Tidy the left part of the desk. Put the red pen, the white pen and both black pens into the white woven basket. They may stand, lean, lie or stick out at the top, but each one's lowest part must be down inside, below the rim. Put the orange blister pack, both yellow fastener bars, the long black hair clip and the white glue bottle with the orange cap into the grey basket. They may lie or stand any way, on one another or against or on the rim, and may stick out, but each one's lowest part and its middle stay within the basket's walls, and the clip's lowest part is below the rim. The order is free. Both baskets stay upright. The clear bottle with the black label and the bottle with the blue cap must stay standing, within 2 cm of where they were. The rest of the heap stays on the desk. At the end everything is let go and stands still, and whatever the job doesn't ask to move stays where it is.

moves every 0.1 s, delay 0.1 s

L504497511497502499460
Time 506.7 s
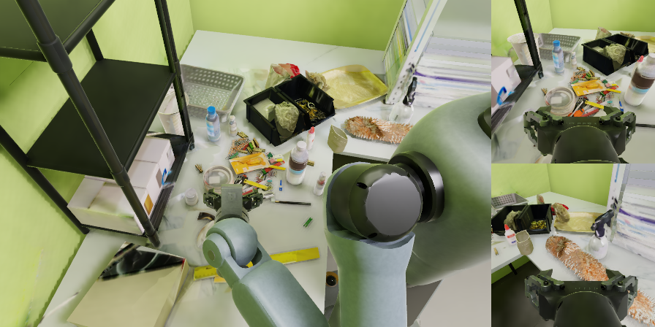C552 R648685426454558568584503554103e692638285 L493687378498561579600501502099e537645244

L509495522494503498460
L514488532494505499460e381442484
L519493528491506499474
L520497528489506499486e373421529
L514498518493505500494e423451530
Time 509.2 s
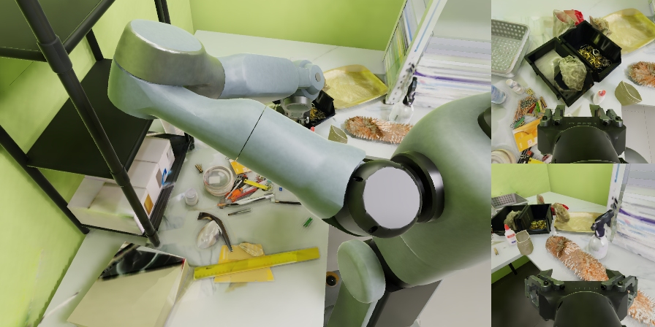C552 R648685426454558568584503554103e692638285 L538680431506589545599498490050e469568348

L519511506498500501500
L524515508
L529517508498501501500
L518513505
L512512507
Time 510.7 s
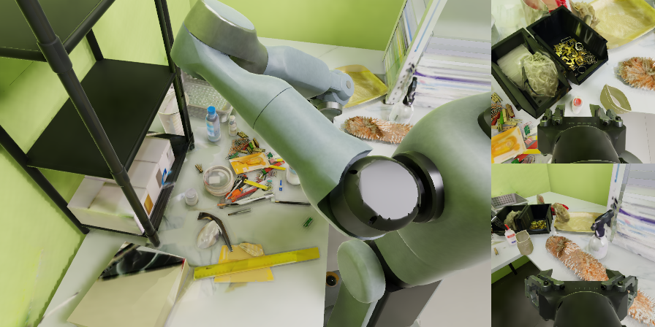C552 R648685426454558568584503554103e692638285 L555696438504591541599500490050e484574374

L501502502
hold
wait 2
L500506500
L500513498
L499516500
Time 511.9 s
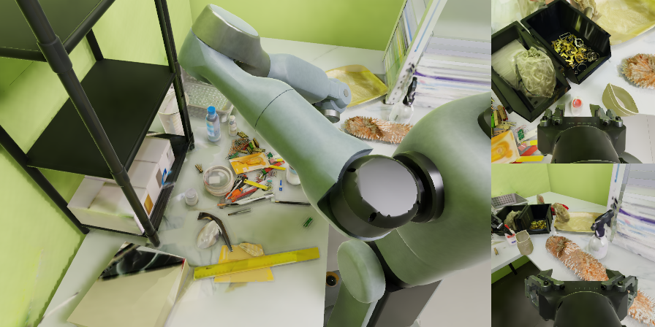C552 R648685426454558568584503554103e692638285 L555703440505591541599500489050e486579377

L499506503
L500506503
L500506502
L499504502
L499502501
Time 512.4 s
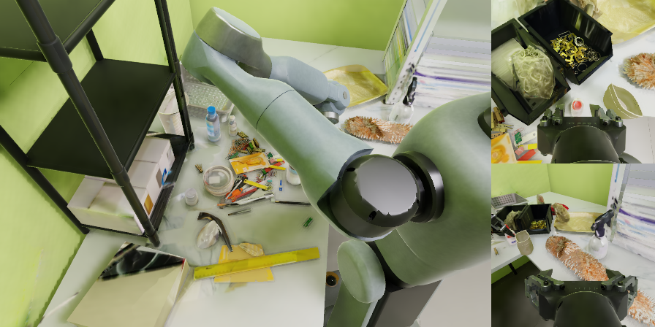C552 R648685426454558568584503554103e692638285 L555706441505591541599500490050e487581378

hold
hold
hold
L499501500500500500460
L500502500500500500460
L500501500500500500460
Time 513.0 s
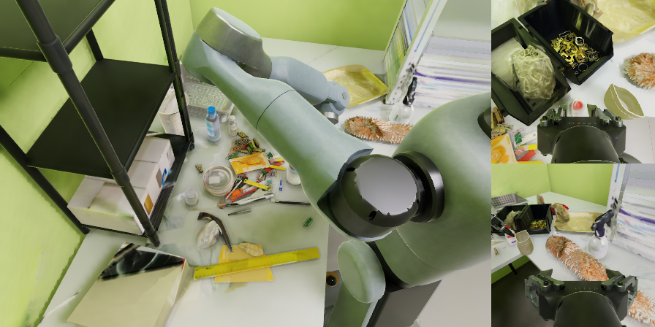C552 R648685426454558568584503554103e692638285 L555706441505591541599500490032e487581378

L500501500500500500469
L500501499500500500469
L500501499500500500469
L500501499
hold
L499494499
L499488499
L500471500
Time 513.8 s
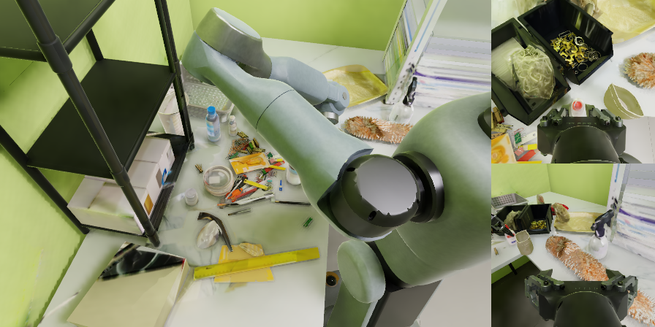C552 R648685426454558568584503554103e692638285 L555705440505591541599500489032e487580378

L501456502
L502468504
L501488502
hold
hold
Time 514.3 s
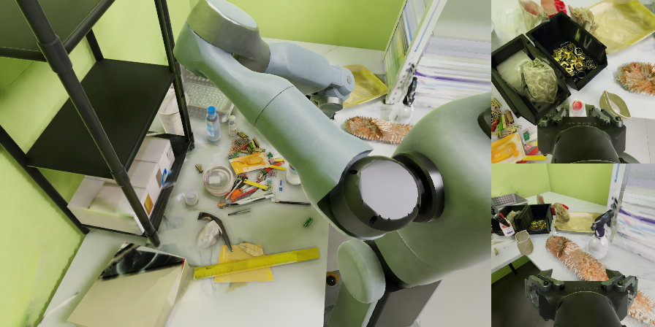C552 R648685426454558568584503554103e692638285 L555694441505591541599500489032e485573373

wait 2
L495489502
L489479505
L481465512500501499490
L475458514
L471464521500500500490
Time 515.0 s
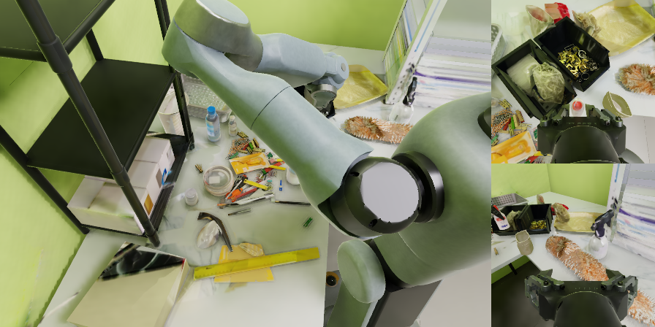C552 R648685426454558568584503554103e692638285 L547683443506592539599499488032e481569368

L474475521
L473480521501500499490
L482486515
L481492516
L477494519e505489499
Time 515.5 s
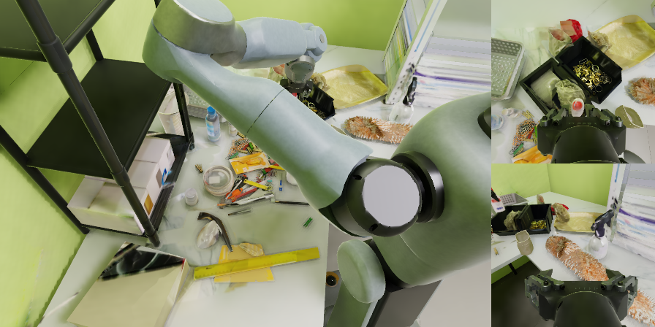C552 R648685426454558568584503554103e692638285 L538674450507592539599498486032e477564360

L468493525501500501490e506486499
L479493517
L481496517
L477499520
L468499526e510490507
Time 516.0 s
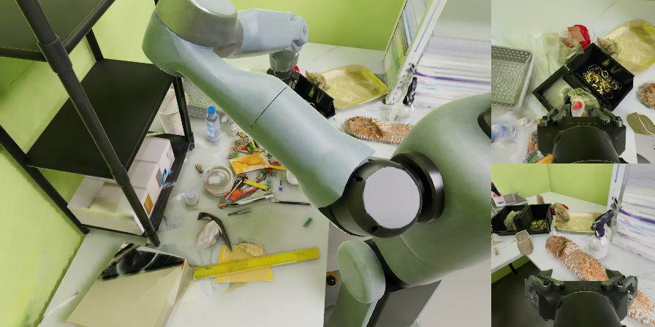C552 R648685426454558568584503554103e692638285 L526672459507592540599499485032e479561361

L479499516e515483507
L478497518501500502490
L476499522
L468502526501500501490
L479501517e515490510
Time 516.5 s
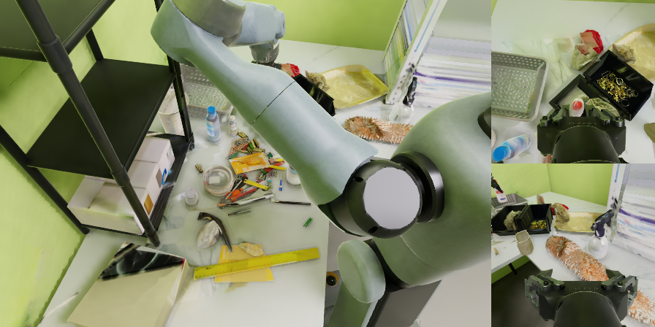C552 R648685426454558568584503554103e692638285 L513673469507592540599499485032e483559364

L481502516e519487513
L476502521
L467504527502500501490
L479504516e513499512
L481505516e518498516
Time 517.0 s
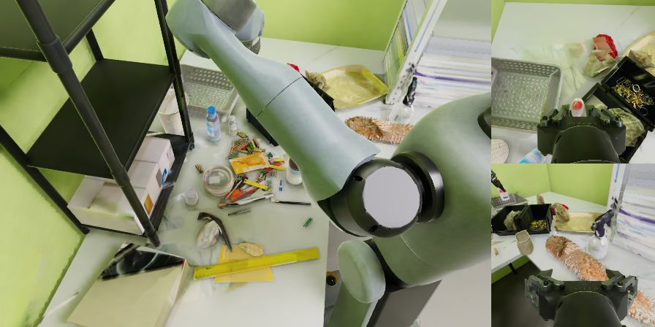C552 R648685426454558568584503554103e692638285 L503676477507591540599499485032e488560370

L477506522
L469509526501500502490
L480507515
L484508516e513510515
L481513520e516517520
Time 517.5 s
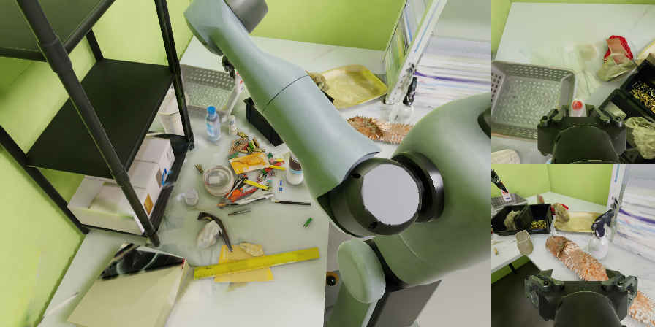C552 R648685426454558568584503554103e692638285 L494680485507591540599499483032e493565377

L473518523501501501490
L481510515
L485513514
L487520517
L484526516
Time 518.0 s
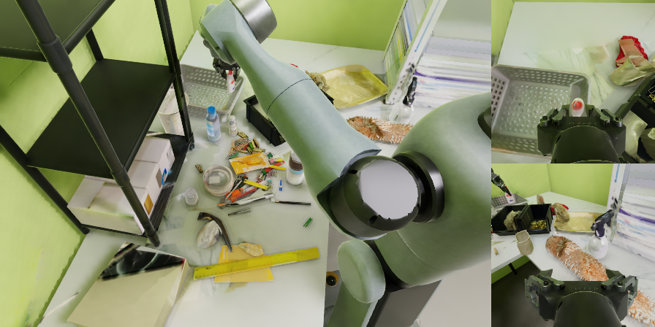C552 R648685426454558568584503554103e692638285 L486690493508591540598500482032e497575384

L487516511
L492512508
L497513505e507515507
L500517502
L499513502
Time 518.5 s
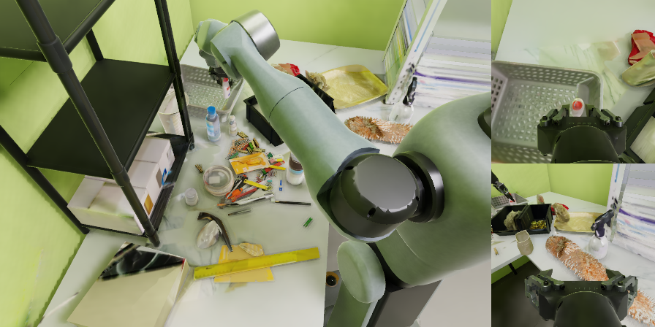C552 R648685426454558568584503554103e692638285 L482700495507591540598500483032e499587388

L499509503
L500507503
L501506503
L501505503
L501504503
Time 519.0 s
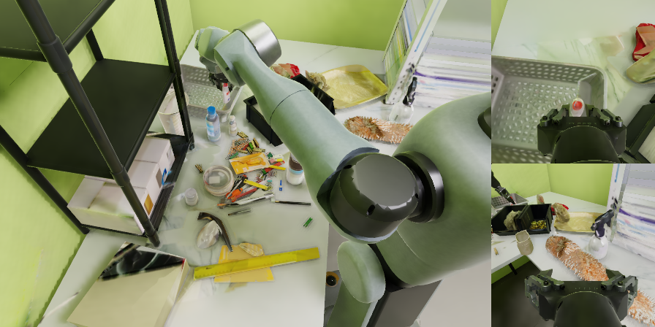C552 R648685426454558568584503554103e692638285 L481704496507591541599500483032e500591389

L501504502
L501504502
L501502502
L502500502
L502499502
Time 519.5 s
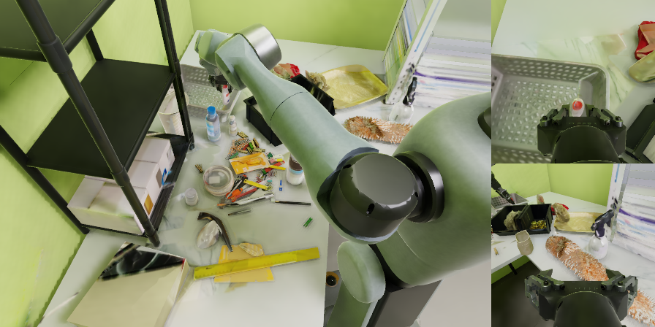C552 R648685426454558568584503554103e692638285 L481705496507591541599501483032e500593389

L502499502
L502500502
L502499501
L501499501
hold
hold
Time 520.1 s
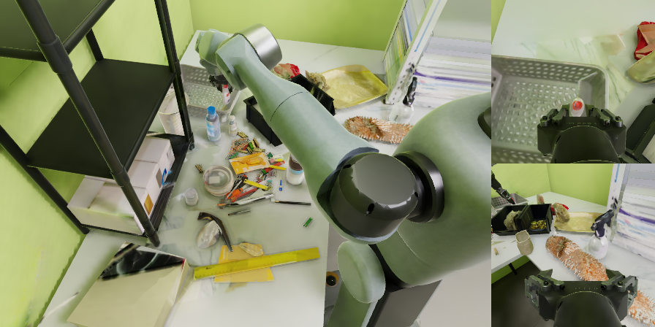C552 R648685426454558568584503554103e692638285 L481705496507591541598500483032e500593390

hold
hold
L500500500500501500520
L500499499500501500520
L499499500500500500517
L499500499500500500506
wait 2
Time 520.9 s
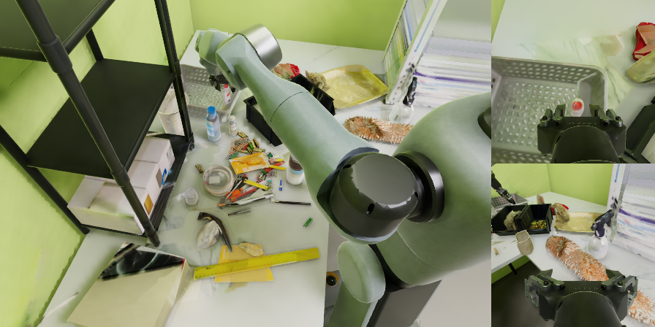C552 R648685426454558568584503554103e692638285 L482705496507591541598500482050e500589389

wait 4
L499487497
L499475493
L498458488
L500450482
L504451473499504500500
L508456466498506500500
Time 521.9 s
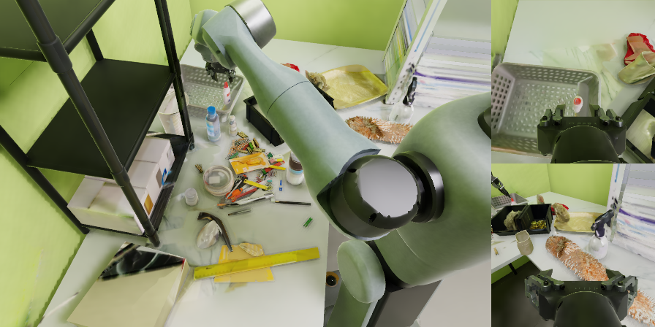C552 R648685426454558568584503554103e692638285 L480684490507591541598501480050e495572382

L512474462498507500500
L514489462499509501500
L515497461498509501500
L510499474498505500500e503481490
L510499476499506500500e504483491
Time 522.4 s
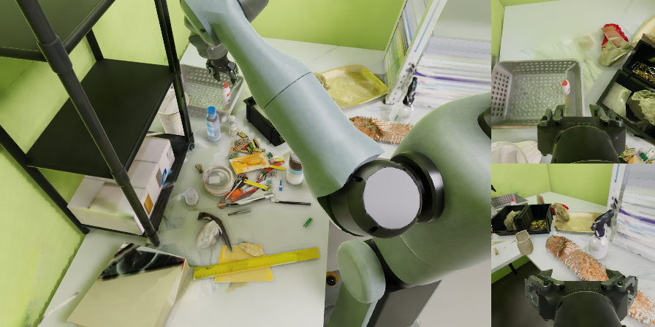C552 R648685426454558568584503554103e692638285 L485676473511592539595502468050e491555370

L511501469499509502500
L513502463499509501500
L510503475499506500500
L508505474499506500500
L509505469499508501500
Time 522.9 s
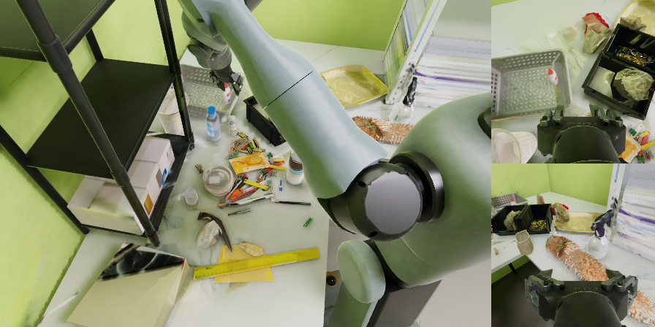C552 R648685426454558568584503554103e692638285 L489676459514592536589504455050e491548363

L510506463498509501500
L509504475499506500500e492495486
L507505475499506500500e489497484
L506506469499508501500
L508507464499509500500
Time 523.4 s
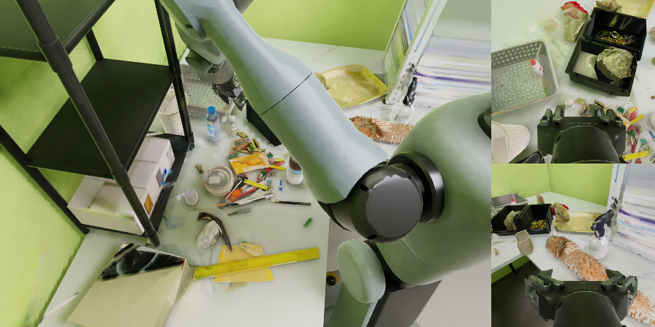C552 R648685426454558568584503554103e692638285 L493679444517593532582505443050e487545356

L505505475499506500500
L502506475499506500500
L501507470500508500500
L500510463499508500500e485502478
L501507475499506499500e488503484
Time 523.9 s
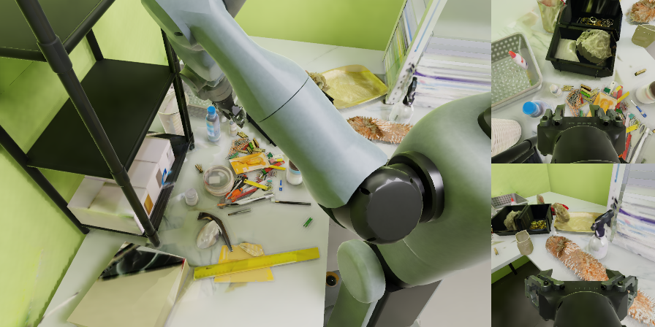C552 R648685426454558568584503554103e692638285 L493683428520594529573505432050e484543348

L500506477499505499500
L496508471499508500500
L495511464498508499500
L497507476499505500500e491504486
L498506477499505500500e491504485
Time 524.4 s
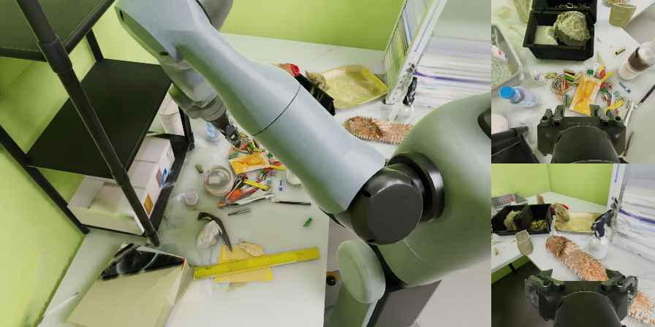C552 R648685426454558568584503554103e692638285 L491687415524594524564503424050e480544341

L499508471499508500500
L497511465499508500500
L499507476499505499500
L499507477499505499500
L498508471500508500500
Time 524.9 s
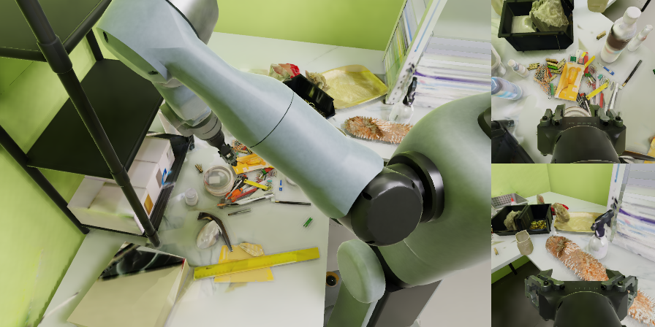C552 R648685426454558568584503554103e692638285 L490690401527594520554503416050e477545334

L498511464499508500500e491504481
L500507477499505500500e493504485
L500507479499506500500
L499510472499509501500
L498513467499508500500
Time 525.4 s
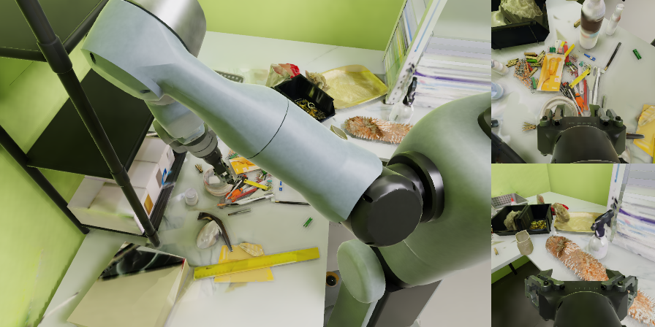C552 R648685426454558568584503554103e692638285 L489695386529595515541502409050e474546329

L500509477499505500500e495505490
L498509483499504500500e494506492
L498510486500505500500
L497510486499504500500
L498508488499503500500
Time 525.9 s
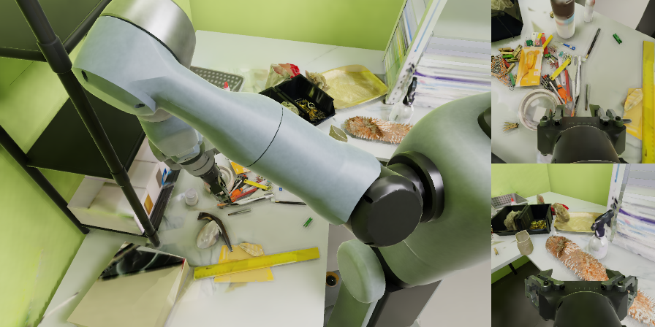C552 R648685426454558568584503554103e692638285 L488700376530595511532501405050e472548326

L497507491500503500500
L498506492
L498505494500501500500
L499504495499502500500
L499504495
